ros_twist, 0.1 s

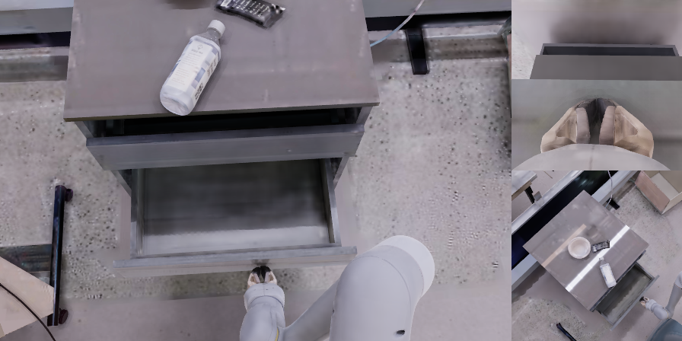R 450 -73 -437, 67 0 -74, 0 100 0, 0. Camera 225 -42 830, 37 -3 -93, -8 -100 0

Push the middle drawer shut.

twist: {linear: {x: 0.176, y: -0.003, z: -0.002}, angular: {x: -0.04, y: -0.13, z: 0.00}}
gripper: {position: 0.000}
